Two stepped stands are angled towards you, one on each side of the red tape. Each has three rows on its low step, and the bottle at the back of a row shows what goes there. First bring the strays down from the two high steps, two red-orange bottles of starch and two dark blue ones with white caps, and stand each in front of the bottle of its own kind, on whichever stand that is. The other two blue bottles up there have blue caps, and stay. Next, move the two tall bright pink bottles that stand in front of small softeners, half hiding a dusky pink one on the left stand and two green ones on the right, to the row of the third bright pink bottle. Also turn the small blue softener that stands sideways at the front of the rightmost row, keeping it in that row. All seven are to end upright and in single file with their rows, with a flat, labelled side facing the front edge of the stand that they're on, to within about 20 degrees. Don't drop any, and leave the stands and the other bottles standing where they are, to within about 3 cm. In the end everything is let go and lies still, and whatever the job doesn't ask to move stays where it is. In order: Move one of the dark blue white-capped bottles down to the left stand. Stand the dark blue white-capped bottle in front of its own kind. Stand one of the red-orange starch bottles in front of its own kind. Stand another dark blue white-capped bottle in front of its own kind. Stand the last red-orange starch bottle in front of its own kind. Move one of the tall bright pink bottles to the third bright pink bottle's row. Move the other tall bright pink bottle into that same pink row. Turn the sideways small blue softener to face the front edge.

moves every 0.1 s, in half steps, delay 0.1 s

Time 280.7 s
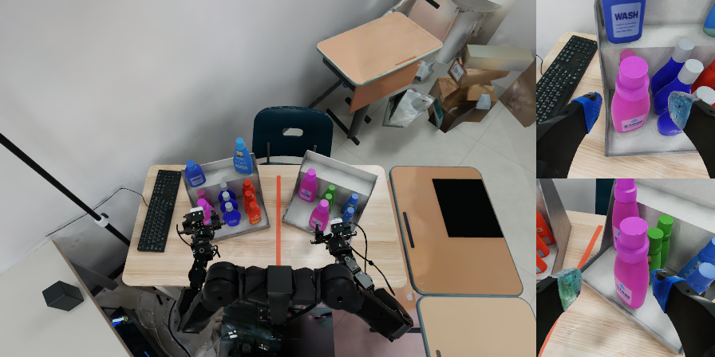C560 R552771365482536591598500520059e590742272 L434769371478542588597501524060e438759272

R525488488502510501500
R521490490502510501500
R514490493502508501500
R510492495502506501500
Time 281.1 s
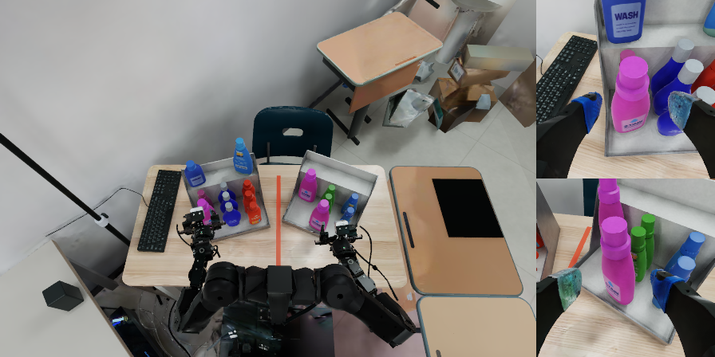C560 R557770363488536593599499513059e589739268 L434769371478542588597501524060e438759272

R510492495502506501500
R513492494502506501500
R513490494502506501500
R510492495
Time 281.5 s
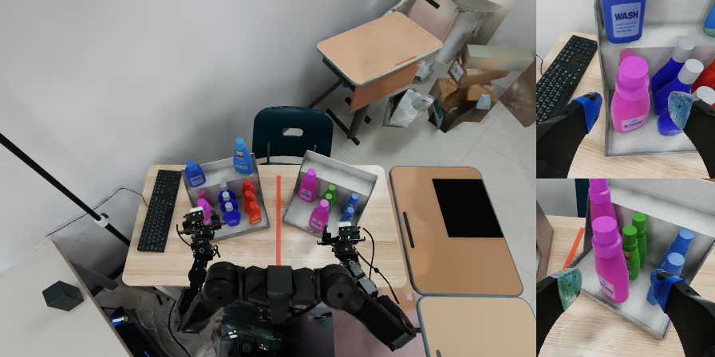C560 R560769361492536593600499509059e589738266 L434769371478542588597501524060e438759272

R504494498
R500496500
R497496501
R497496501
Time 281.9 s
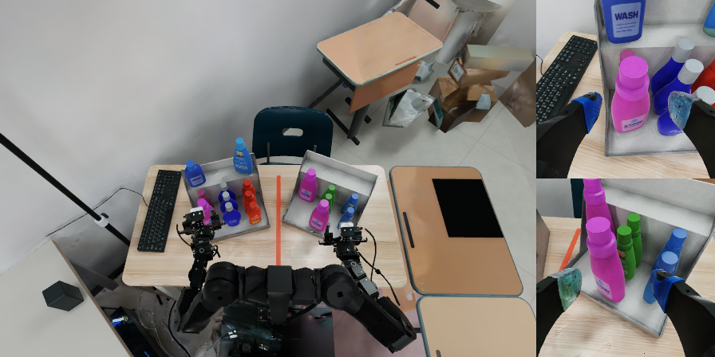C560 R561768361493535593600499507059e588737265 L434769371478542588597501524060e438759273

R497496501
R497498501
R498498499
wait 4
L496504509
L493510522
L493514533
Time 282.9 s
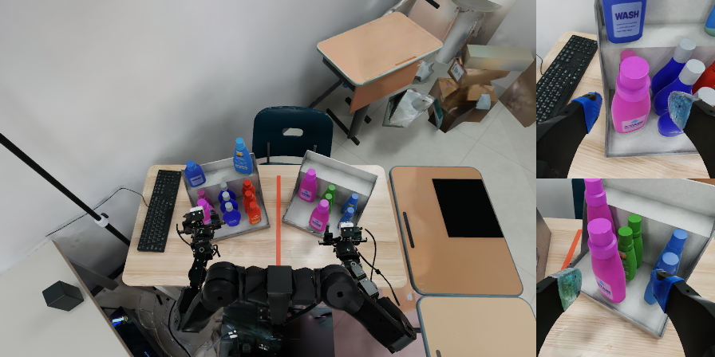C560 R561768361493535593600499508059e588737265 L434770372477542588597501525060e438760274

L493516541
L492516542
L491516539
L494508524
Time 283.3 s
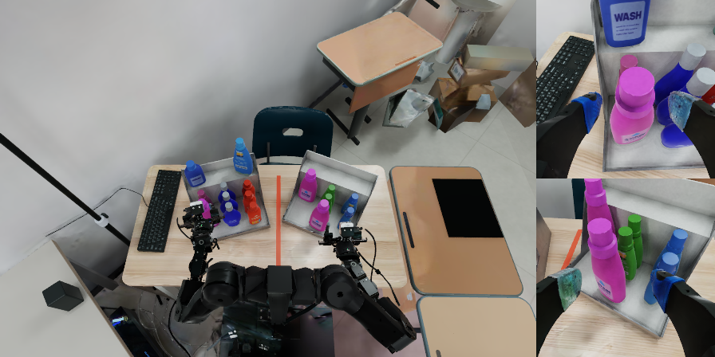C560 R561768361493535593600499508059e588737264 L432774379477543588597500525060e438762280

L495506518
L497506519
L498506513500500500460
L501500506500500500460
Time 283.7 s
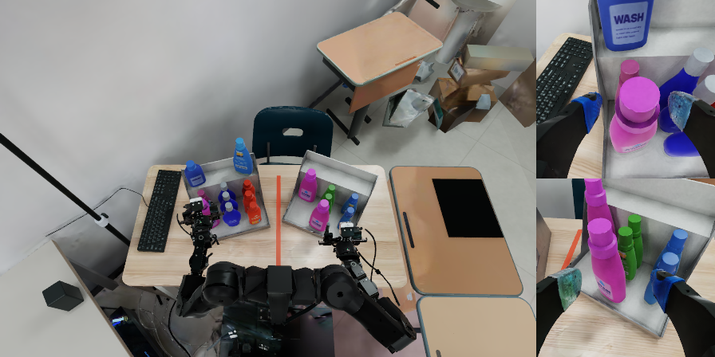C560 R561768361493535593600499508059e588737264 L431776383477543588597501525053e438763284

L502500501500500500460
L502498501500500500467
L500498500500500500467
L500500500500500500467
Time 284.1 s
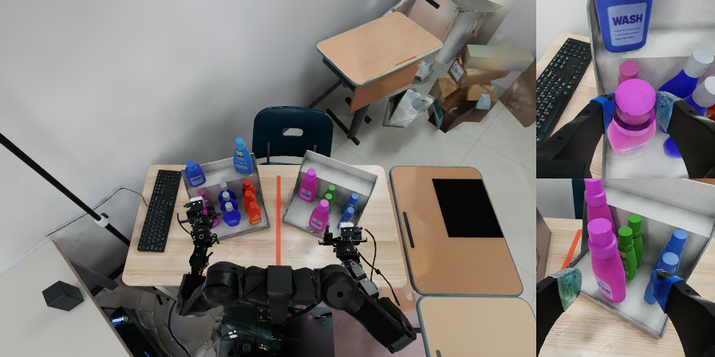C560 R561768361493535593600499508059e588737264 L431776384477543588597501525034e438763285

L500490500
L500482500
L500472500
L501456503
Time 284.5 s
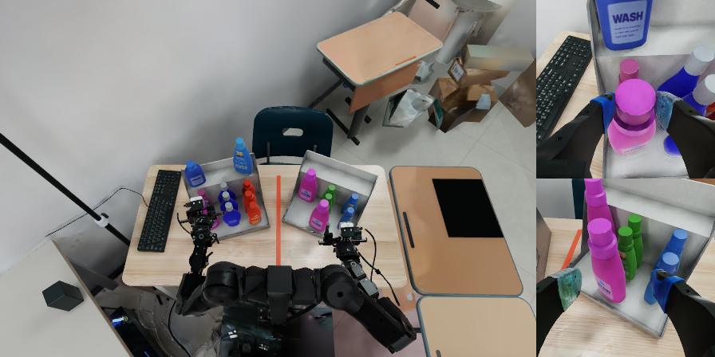C560 R561768361493535593600499508059e588737264 L431776383477545586597501525034e437763285

L498458506508502503490
L495462511512500503490
L496474509511500502490
L498478506508500503490
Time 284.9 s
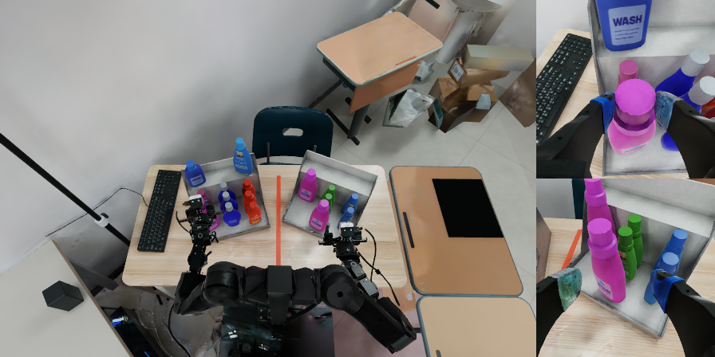C560 R561768361493535593600499508059e588737264 L431773383478547586597500525034e436762286

L498478506508500503490
L497478508508500503490
L496480507508500503490
L498486503
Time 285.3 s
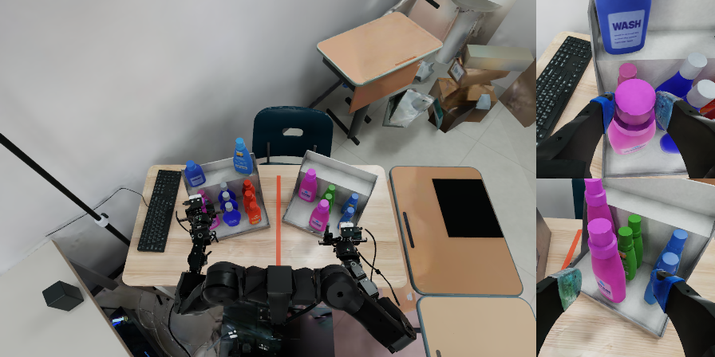C560 R561768361493535593600499508059e588737264 L431772383478545587597500525034e436762286

L500494500
hold
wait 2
L502496487500508500490
L505492474500514500490
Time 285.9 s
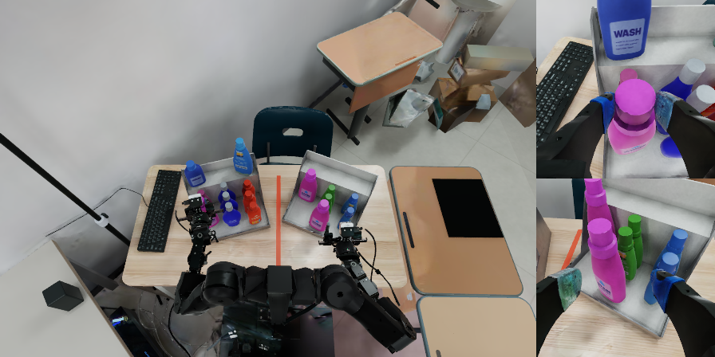C560 R561768361493535593600499508059e588737264 L431770383479543588597500523034e436762285

L506488458499520502490
L509484449499526502490
L518486443497532501490
L525488443497534501490
